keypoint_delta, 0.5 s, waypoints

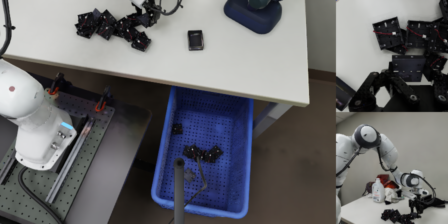R -92 760 716, -10 99 -11, -73 1 69, 63. Camera 831, 0 92 39, 100 0 0

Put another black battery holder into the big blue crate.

R498482498470501528528500473
